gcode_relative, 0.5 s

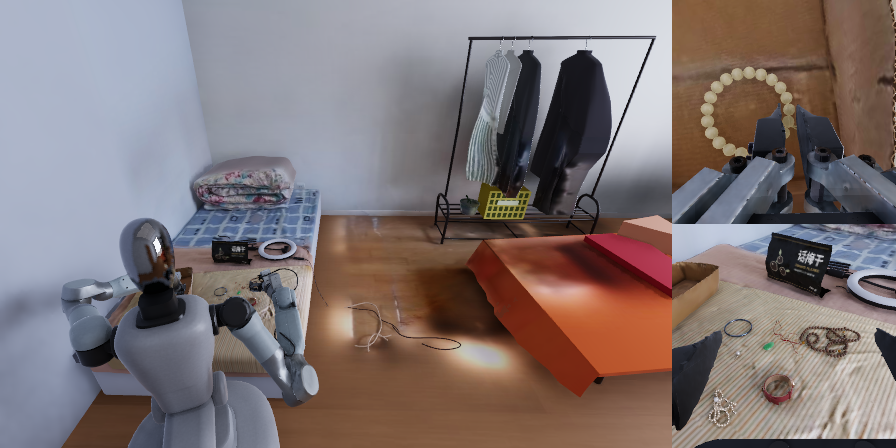R 418 -326 252, 93 26 -26, 27 -96 0, 92. L 686 79 41, 50 -6 -87, -12 -99 0, 9. Camera -924 -256 1275, 82 -29 -49, -33 -94 0

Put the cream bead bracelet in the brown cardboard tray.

T2 G91 G1 X1.5 Y3.3 Z-12.4 A-0.1 B0.0 C0.0 S0.0
